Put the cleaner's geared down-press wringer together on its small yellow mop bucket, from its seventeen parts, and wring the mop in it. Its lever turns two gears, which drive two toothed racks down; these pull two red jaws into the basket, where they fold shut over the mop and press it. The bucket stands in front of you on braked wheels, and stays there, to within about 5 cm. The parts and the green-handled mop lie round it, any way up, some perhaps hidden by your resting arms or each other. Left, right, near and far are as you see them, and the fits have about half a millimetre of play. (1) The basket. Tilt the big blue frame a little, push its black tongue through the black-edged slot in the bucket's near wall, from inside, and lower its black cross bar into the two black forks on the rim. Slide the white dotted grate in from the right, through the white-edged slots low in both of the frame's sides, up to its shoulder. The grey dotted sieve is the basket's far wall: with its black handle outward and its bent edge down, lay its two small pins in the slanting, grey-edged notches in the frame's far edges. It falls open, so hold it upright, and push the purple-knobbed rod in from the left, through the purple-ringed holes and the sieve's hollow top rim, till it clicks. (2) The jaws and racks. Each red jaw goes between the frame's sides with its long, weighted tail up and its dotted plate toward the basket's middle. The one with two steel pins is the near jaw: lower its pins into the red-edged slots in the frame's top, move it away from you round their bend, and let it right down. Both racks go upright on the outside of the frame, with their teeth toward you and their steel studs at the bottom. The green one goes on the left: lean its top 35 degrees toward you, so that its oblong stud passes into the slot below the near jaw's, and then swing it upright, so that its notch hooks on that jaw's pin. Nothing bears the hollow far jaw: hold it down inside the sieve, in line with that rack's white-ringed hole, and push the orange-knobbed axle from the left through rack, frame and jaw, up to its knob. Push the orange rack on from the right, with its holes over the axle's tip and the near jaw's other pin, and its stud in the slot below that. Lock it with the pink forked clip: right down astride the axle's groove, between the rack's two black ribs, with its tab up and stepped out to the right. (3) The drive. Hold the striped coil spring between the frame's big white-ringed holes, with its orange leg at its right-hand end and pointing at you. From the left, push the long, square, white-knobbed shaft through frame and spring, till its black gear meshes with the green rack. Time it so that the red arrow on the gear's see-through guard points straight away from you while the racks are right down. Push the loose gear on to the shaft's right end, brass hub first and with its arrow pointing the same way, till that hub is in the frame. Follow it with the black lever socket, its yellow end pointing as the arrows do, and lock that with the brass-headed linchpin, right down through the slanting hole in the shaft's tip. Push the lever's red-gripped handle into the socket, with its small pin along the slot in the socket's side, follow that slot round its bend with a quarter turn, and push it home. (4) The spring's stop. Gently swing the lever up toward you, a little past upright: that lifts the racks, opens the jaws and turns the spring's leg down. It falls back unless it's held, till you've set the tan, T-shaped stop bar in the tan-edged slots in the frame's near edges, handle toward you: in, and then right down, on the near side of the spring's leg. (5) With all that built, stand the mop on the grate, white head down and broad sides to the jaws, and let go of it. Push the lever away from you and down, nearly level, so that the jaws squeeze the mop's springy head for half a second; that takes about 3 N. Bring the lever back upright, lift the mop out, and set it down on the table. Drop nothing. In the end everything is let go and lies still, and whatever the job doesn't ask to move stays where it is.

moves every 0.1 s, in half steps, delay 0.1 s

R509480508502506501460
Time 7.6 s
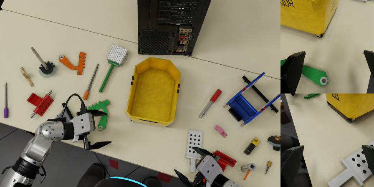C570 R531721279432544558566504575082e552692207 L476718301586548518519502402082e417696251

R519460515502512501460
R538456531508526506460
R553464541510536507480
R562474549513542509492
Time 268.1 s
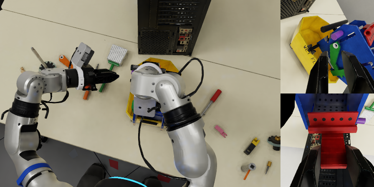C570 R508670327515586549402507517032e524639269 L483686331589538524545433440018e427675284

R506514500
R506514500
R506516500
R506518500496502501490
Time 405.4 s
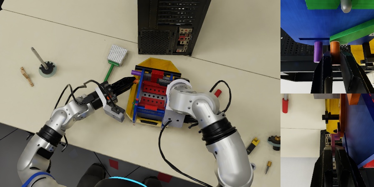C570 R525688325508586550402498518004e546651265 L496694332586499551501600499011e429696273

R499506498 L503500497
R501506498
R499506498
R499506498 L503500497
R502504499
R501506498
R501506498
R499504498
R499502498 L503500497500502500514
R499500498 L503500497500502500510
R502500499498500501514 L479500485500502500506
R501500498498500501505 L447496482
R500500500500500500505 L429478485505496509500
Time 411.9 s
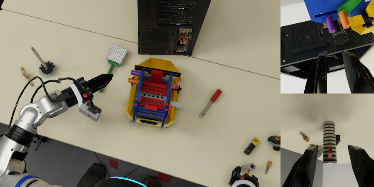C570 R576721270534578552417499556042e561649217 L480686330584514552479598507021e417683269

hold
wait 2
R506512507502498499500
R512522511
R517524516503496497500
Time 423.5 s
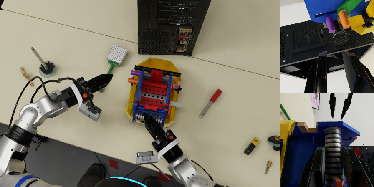C570 R502691304441498580501400498021e562677240 L480686330584514552480598507023e417684269

L469484509494486458505
L470476511495486454500
L468478511495486454500
L468478511495486454500
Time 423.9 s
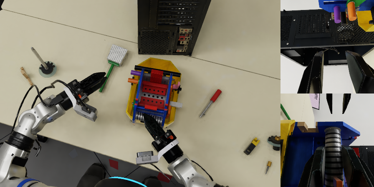C570 R502691304441498581501400498021e562677240 L475685331581497558502600502030e417688265

L467480509494484456500
L467482509494484456500
L467482509494484456500
L469484507496486455500
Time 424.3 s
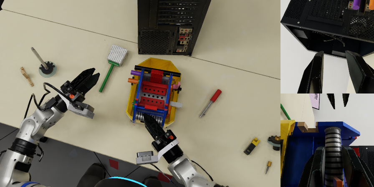C570 R502691304441498581501400498021e562677240 L469683333572480566528596500030e418692262

L465490510496484455500
L465492510496484455500
L463496510494482458500
L463498510494480458500
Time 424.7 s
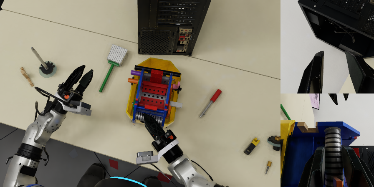C570 R502691304441498581501400498021e562677240 L463681335557464574552586501030e421697259

L463500510494480458500
L465500510495480460500
L465502510495480460500
L467506509495478460500
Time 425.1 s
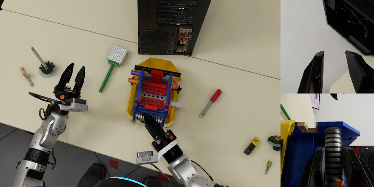C570 R502691304441498581501400498021e562677240 L456681337537455581571570507030e425702257

L468508511495478462500
L470506511497478461500
L470508511497478461500
L468514511495476462500
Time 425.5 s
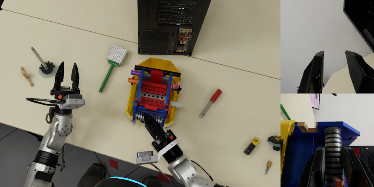C570 R502691304441498581501400498021e562677240 L449683339513451586584552517030e431706256

L470516513494476464500
L472516512494476464500
L474518511492476465500
L476518511493474467500
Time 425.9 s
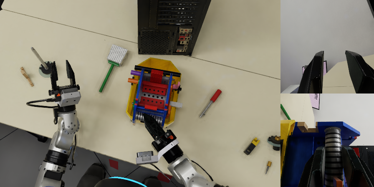C570 R502691304441498581501400498021e562677240 L442685342487454588589533531030e437709257

L478518510491474467500
L482518509491476467500
L484520511489476468500
L488516510489476468500
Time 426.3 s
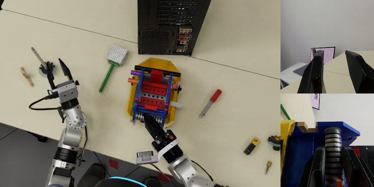C570 R502691304441498581501400498021e562677240 L436689344462465586587517546030e444710260

L492518509485476471500e550500521
L494520508484476471500
L495516505484474473500
L497514505483474476500
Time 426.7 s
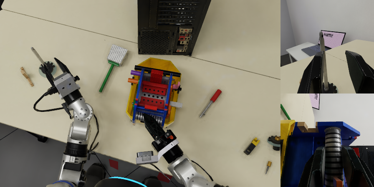C570 R502691304441498581501400498021e562677240 L432694345442482579580504560030e451710264

L504520507480476474500
L506522507478478475500
L507522509478478475500
L507522509478478475500
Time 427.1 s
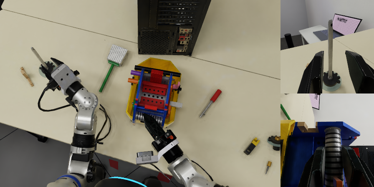C570 R502691304441498581501400498021e562677240 L429697346427502568568500573030e458707270

L507520510485486483500
L509518510491494492500
L509510510
L510498514502502499500
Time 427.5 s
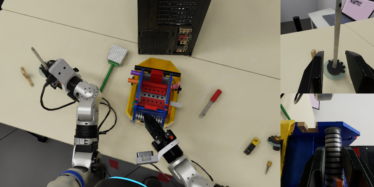C570 R502691304441498581501400498021e562677240 L427704346420518558559501581030e461704275

L513492515
L513492515504502501500
L512492513504502501500
L516486512505504503500
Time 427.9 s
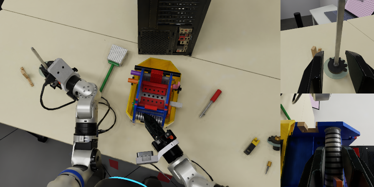C570 R502691304441498581501400498021e562677240 L425706347420521556557501582030e461703276

L518482512505506503500
L520478511507506504500
L520476511507506504500
L520476511505506505500
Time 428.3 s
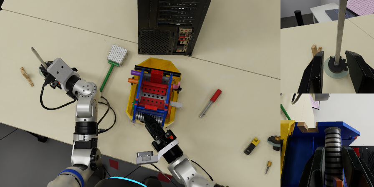C570 R502691304441498581501400498021e562677240 L425707347419522555556501583030e461702276

L520476511505506505500
L517482510505506505500
L510488506
L505492503
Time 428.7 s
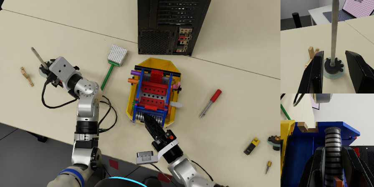C570 R502691304441498581501400498021e562677240 L427705348420520557558500581030e461702277

L502496501
hold
hold
hold
hold
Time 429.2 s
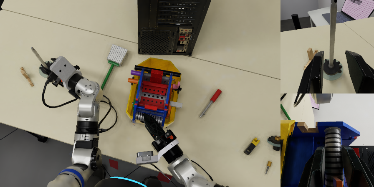C570 R502691304441498581501400498021e562677240 L427705348420519558559499581030e461702277

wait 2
L486504508500498500500
L475504515
L469506517502496499500
L476506511
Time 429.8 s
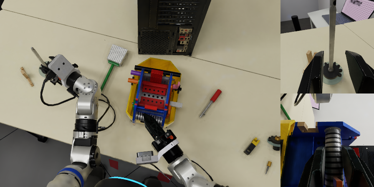C570 R502691304441498581501400498021e562677240 L425704350420518557558500581030e460701278

L482508509
L482508509
L480506512
L482506509
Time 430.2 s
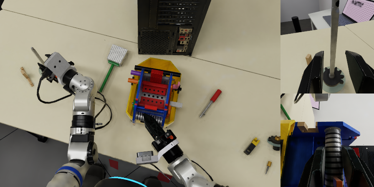C570 R502691304441498581501400498021e562677240 L422705352419517557558500582030e458700280

L485506506
L485504506
L486504508
L487504506
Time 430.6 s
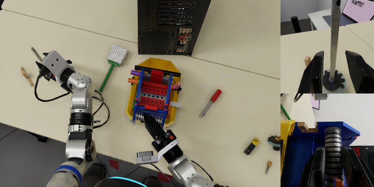C570 R502691304441498581501400498021e562677240 L420706354420517557558500582030e457698281

L492504502
L494502500501498498470
L494500500501498498470
L494498500501498498485
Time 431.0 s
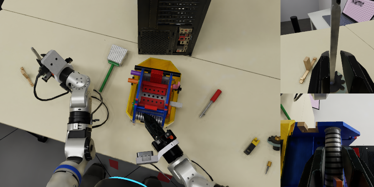C570 R502691304441498581501400498021e562677240 L420706354420517557558500582012e457698282

L494498500501498498494
L496498499499498498494
L498498499500498500494
hold
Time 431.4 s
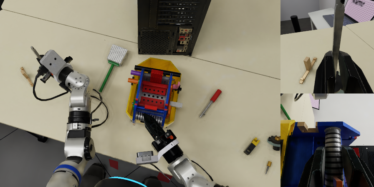C570 R502691304441498581501400498021e562677240 L419706354420518557557499582008e457698282

hold
hold
hold
L500470500
L500442500
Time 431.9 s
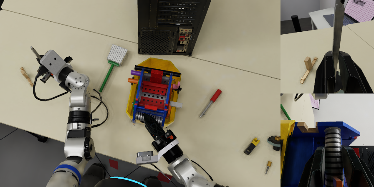C570 R502691304441498581501400498021e562677240 L419706354419518556557499582008e457697282

L510442506490508507494
L521460509479514514494
L530486512470520519494
L530498512467522522494
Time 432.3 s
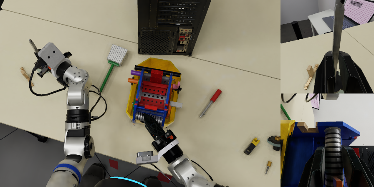C570 R502691304441498581501400498021e562677240 L421698355421519559561507579008e457696283

L530504512465522524494
L530506512466522526494
L530510512466522526494
L528512511465522524494
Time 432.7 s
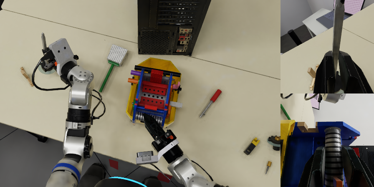C570 R502691304441498581501400498021e562677240 L426699358427521565568530566008e456695284

L526516509465520522494
L523520506465520522494
L520522503463520523494
L517524501463520523494
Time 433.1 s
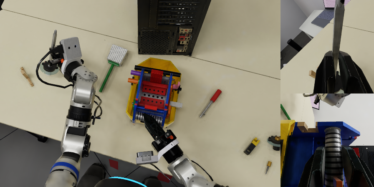C570 R502691304441498581501400498021e562677240 L431701360434526570571551548008e455694285

L515528500462518521494
L512530497462518521494
L509532493460518520494
L504534493460518520494
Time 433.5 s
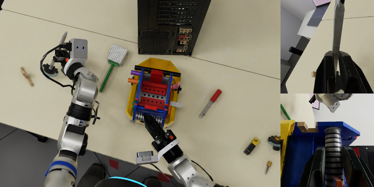C570 R502691304441498581501400498021e562677240 L434706360439534572569568526008e453692286

L501536489460516520494
L501538487459514518494
L498536486459514518494
L495536483459512518493
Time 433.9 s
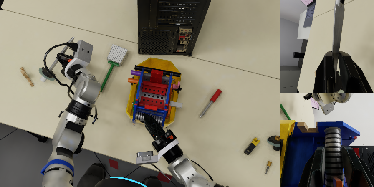C570 R502691304441498581501400498021e562677240 L435711359443543570562579502008e450689288

L492536479460512520493
L492534477460510520493
L489530474460508520494
L485528471458506522494
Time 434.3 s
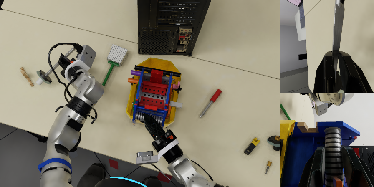C570 R502691304441498581501400498021e562677240 L435716356444552564551583477008e449686290

L481524468458504522493
L476520467459502524493
L474522466461500525493
L473522464461500525493
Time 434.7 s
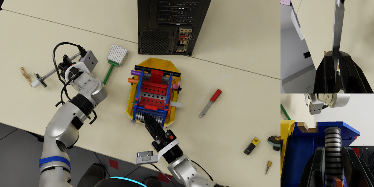C570 R502691304441498581501400498021e562677240 L433719352440558554538581455008e450682291

L478516473476498517493
L485516483486498508493
L487518491495496504493
L490522493497494503493
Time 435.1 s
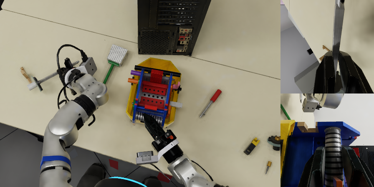C570 R502691304441498581501400498021e562677240 L431722349435559548529577443008e451681292

L491522492496494501493
L490518493496494501493
L488516493
L491520492497496503493
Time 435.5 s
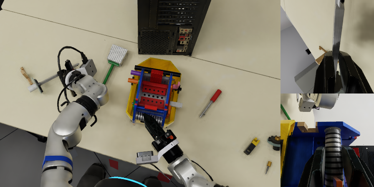C570 R502691304441498581501400498021e562677240 L431725348435560546528576441008e453683291

L490514494
L490506494
L488500495
L493500496
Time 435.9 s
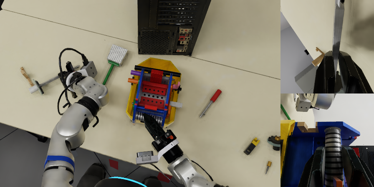C570 R502691304441498581501400498021e562677240 L431728348434560545528575440008e455684291

L491498496
L490498494
L493498498
hold
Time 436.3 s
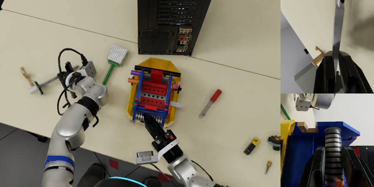C570 R502691304441498581501400498021e562677240 L430728348434560544528575441008e455684291

hold
hold
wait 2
L502506499
L501510498
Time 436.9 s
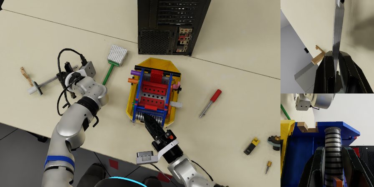C570 R502691304441498581501400498021e562677240 L430728347433560544528576441008e455684291

L501512498
L499514496
L499512496
L498510499
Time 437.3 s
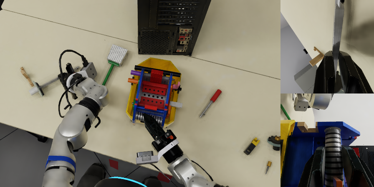C570 R502691304441498581501400498021e562677240 L430729347433560545528576441008e456685290

L498508499
L498506499
hold
hold
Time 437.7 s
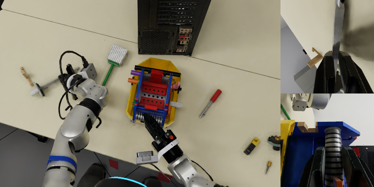C570 R502691304441498581501400498021e562677240 L430731347433560544528576441008e457685290

L498502501500500500514
L500502500500500500510
L499502498500500500506
hold
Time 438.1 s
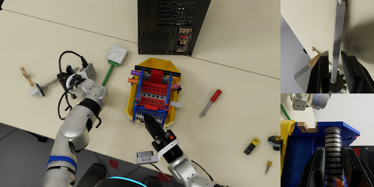C570 R502691304441498581501400498021e562677240 L430731347433559544528576441017e457685290

hold
hold
L504494493
L515486487
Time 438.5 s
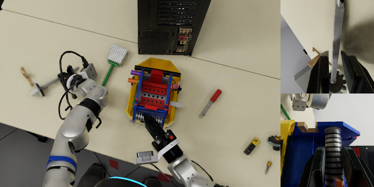C570 R502691304441498581501400498021e562677240 L430730347433559545528576441017e457685290

L525482485
L530484481
L528484480
L528484480
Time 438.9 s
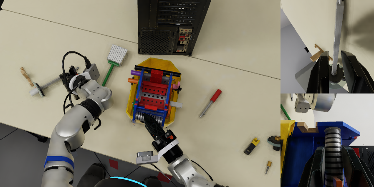C570 R502691304441498581501400498021e562677240 L434727345432558545527577442017e454685290

L517490485
L510494493
L506498498
L504500499
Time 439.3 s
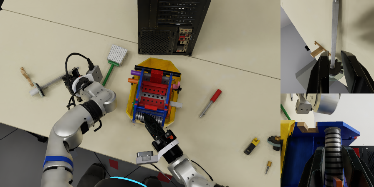C570 R502691304441498581501400498021e562677240 L436725343432558545527576442017e453684291

L504502501
L504502501
hold
L504502499
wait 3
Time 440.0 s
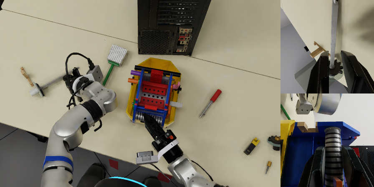C570 R502691304441498581501400498021e562677240 L436725343433559544528576441017e453684291

hold
L500496500
L500492500
L500486500500500500523
L496484499500500500523
L491482496501502498512
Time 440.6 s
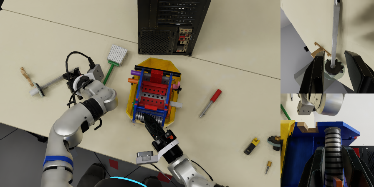C570 R502691304441498581501400498021e562677240 L437724343433560544529576441033e452682291

L490486493504506493500
L494492485503512482500
L497490490506516477500
L493480491511520472500
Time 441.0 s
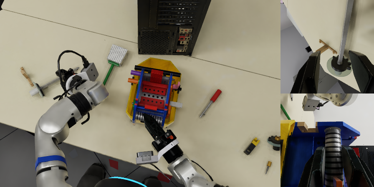C570 R502691304441498581501400498021e562677240 L433720343437561549530577443040e444675292

L495474495515524467500
L495472491517530464500
L502474491517534464500
L508480483513536465500e428444435
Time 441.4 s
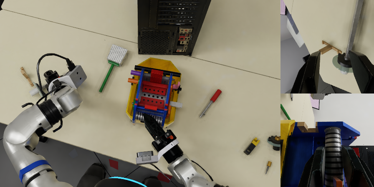C570 R502691304441498581501400498021e562677240 L427715341454565560536576445040e428670285

L512484482512536468500e441444432
L510496476507534473500
L508502477506532477500
L500494485510530483500
